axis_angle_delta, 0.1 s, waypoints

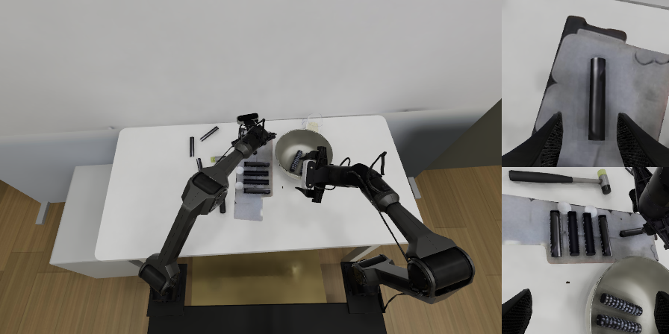R 283 -124 220, 43 58 -69, 89 -16 43, 85. L 509 25 75, 49 8 -87, 20 -98 2, 44. Camera -131 38 1007, 49 -1 -87, -3 -100 -1

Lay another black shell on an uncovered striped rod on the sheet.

right position: 2.5 0.3 -1.6; rotation: 0.08 0.76 -0.64 21.3; gripper: 2.9
left position: 1.7 -0.7 -4.2; rotation: -0.55 0.73 -0.42 5.6; gripper: 4.5
